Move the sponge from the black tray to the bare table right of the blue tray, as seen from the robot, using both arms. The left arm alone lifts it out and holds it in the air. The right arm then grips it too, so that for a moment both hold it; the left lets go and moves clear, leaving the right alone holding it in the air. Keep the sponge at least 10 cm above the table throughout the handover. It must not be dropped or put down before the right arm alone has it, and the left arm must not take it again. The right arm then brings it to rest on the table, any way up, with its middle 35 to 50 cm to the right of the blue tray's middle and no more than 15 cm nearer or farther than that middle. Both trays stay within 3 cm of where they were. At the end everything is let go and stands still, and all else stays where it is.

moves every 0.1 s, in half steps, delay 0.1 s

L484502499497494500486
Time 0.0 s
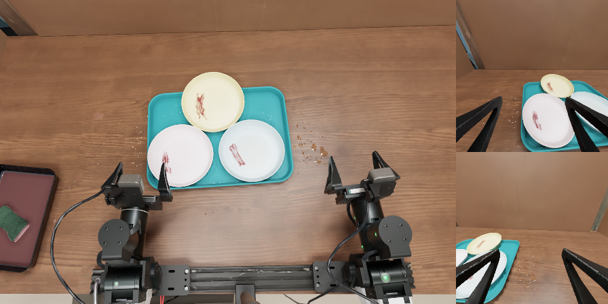C571 R562674304487504599599500513095 L447679302504511599600498497095

L470502500492486500486
L446502497484476499492
L430494496482468500500
L420474493484466499500
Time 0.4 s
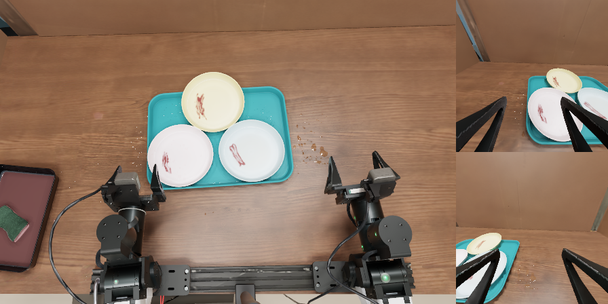C571 R562674304487504599599500513095 L440685302492524597600497509081

L422466491486466501500
L423472490484466499500
L424474488482468500500
L421474486480468498500
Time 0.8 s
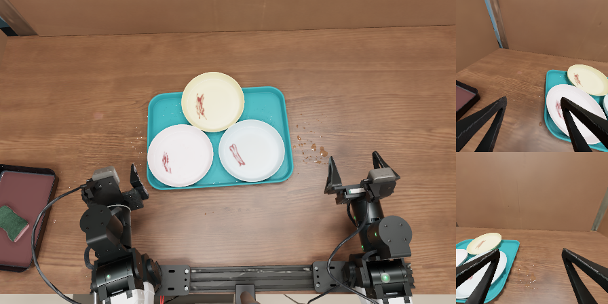C571 R562674304487504599599500513095 L427686299474538589596496529081

L421474483480468498500
L423474481480470498500
L423476481481470497500
L422476478481470497500
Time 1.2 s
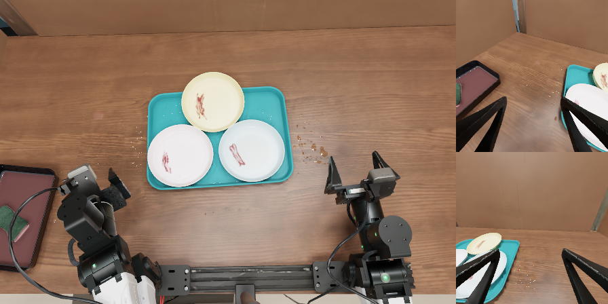C571 R562674304487504599599500513095 L414688295461554575587496548081

L424478477481472497500
L424480474481472494500
L421482471481472494500
L422482470481472494500
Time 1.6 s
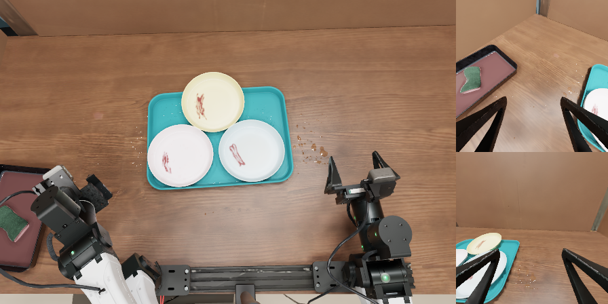C571 R562674304487504599599500513095 L403691289456568558577496564081

L423482468481474494500
L423486466483474492500
L422484464483474492500
L422488461484476491500
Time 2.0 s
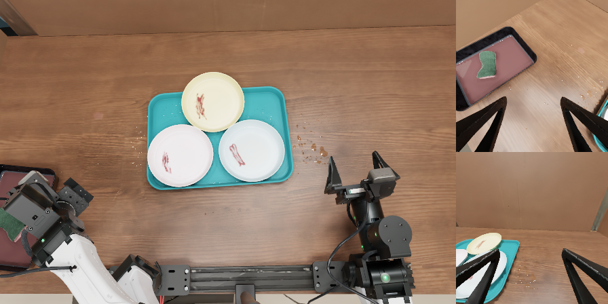C571 R562674304487504599599500513095 L393695283457580541565496576081

L423490460485478489500
L424492458485478489500
L426494460487480488500
L445488477491488498500
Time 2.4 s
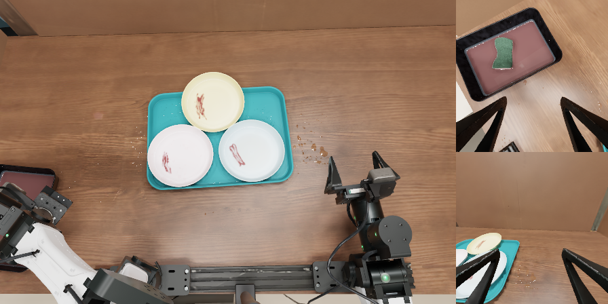C571 R562674304487504599599500513095 L383698275463589527552496585081

L448488477493490499500
L452488475493490496500
L446492473491490495500
L458488484494494500500
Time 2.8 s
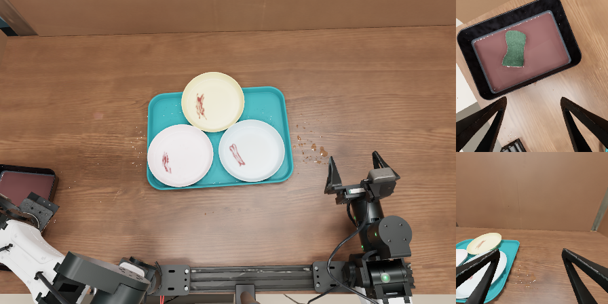C571 R562674304487504599599500513095 L378700271468592520545496589081

L460488488496496502500
L463488488496498502500
L461490489494498500500
L466488490494498500500
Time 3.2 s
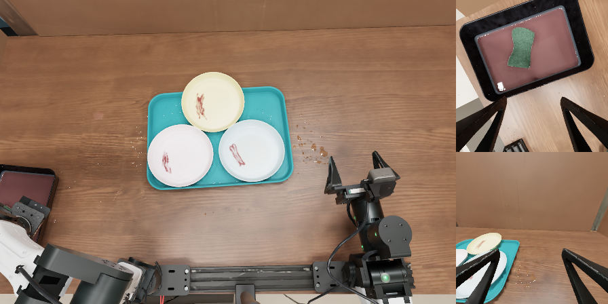C571 R562674304487504599599500513095 L375702269471594517542496590081

L464486492496498502500
L466488490496498502500
L466488490
L469488493497500503500
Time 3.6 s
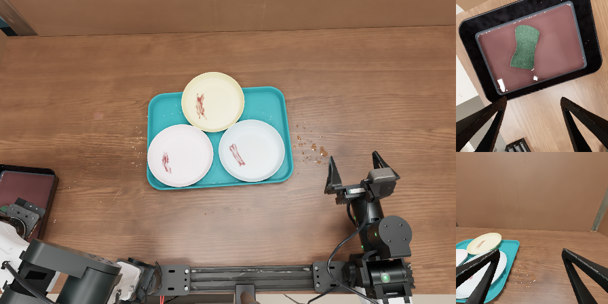C571 R562674304487504599599500513095 L373703268474595515540496591081

L473484494
L476482497
L477482498497502506500
L477482498499502507500
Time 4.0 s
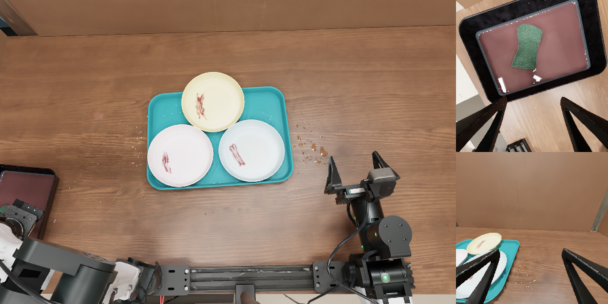C571 R562674304487504599599500513095 L372703267475596515540496592081

L479482500499502507500
L483484498497502506500
L489490498
L494496497
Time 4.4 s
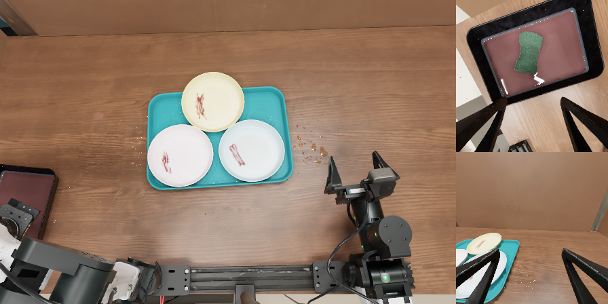C571 R562674304487504599599500513095 L369701268472595515541498591081

hold
hold
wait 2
L487510502501504499500
L475520501501508499500
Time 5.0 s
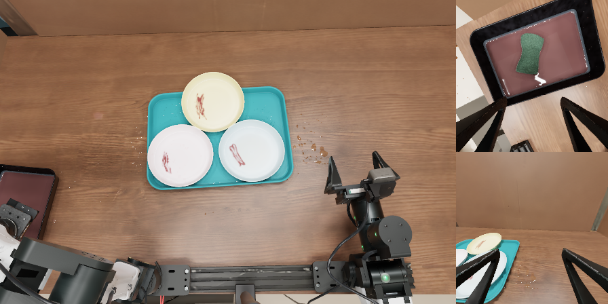C571 R562674304487504599599500513095 L369701267472595514541499591081

L462534503503512500500
L455540508503518503500
L458546513504522501500
L463550517504526501500
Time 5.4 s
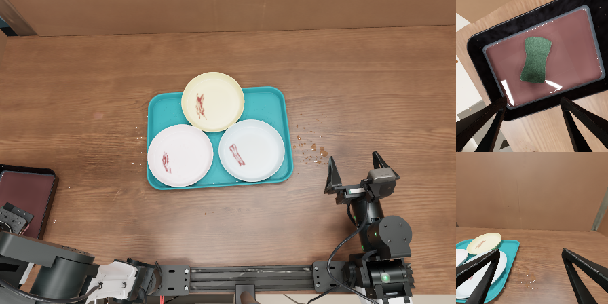C571 R562674304487504599599500513095 L361709266473595513546500589081

L471550520506522500500
L478544521506516500500
L483534519506510500500
L488520516507506501500
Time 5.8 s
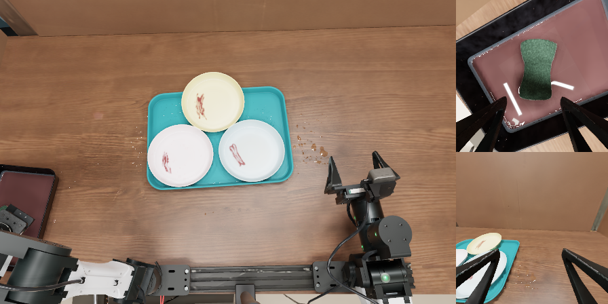C571 R562674304487504599599500513095 L357717267475596515553500585081

L491516516507504501500
L492516517507504501500
L494520516506504500500
L497518516506504500500
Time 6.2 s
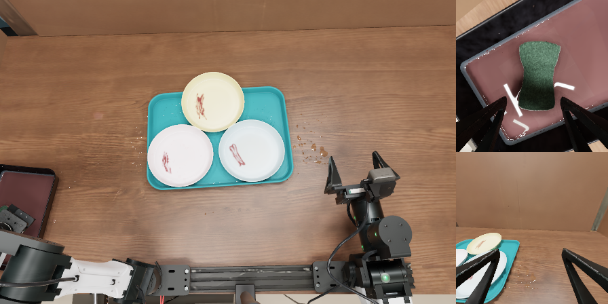C571 R562674304487504599599500513095 L356720267475596515553500585081

L497516516507504501500
L495516517507502501500
L499520516506502500500
L504516514506502497500
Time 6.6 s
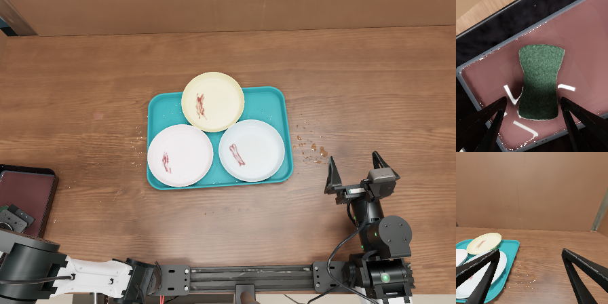C571 R562674304487504599599500513095 L354722268474595516553501585081

L506510514506502497500
L506506514506502500500
L505504515506502500500
L506504514507502498500
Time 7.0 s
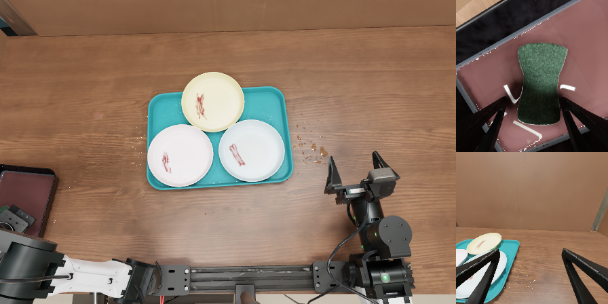C571 R562674304487504599599500513095 L354723268474595516553501585081

L506504514506502497500
L506504511
L506506508
L504504504
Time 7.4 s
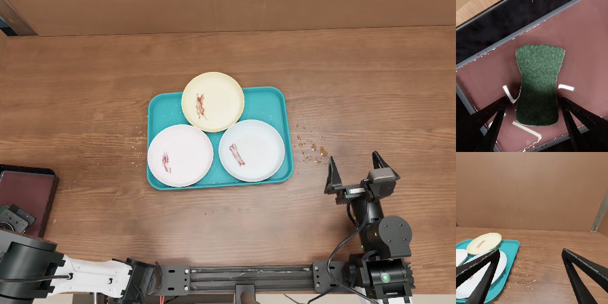C571 R562674304487504599599500513095 L354723269474595517554499584081

L504504501
L504504501
L504504498
L504504498
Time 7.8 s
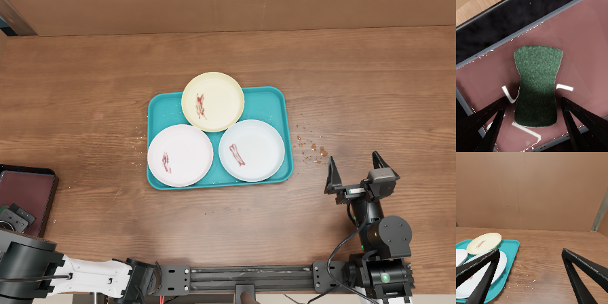C571 R562674304487504599599500513095 L354723269475595518554498584081

L503502500
L503502500
L503502500
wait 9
L501502499500500500462
L501502499500500500462
L501500499500500500482
